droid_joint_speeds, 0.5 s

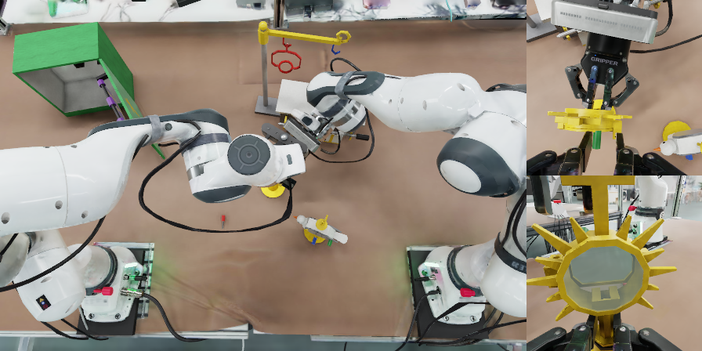R joints 43 35 -3 -111 75 104 -145, 277 16 111, -66 66 -35, 71 71 0, 17. L joints -53 -2 -14 -133 11 144 -43, 237 12 228, 23 -15 -96, -55 -83 0, 26. Camera -38 26 1051, 32 2 -95, 0 -100 -2

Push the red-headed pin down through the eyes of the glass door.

[0.00, 0.00, 0.00, 0.00, 0.00, 0.00, 0.00, 1.00, 0.00, 0.01, 0.00, 0.00, 0.00, 0.00, 0.00, 0.69]
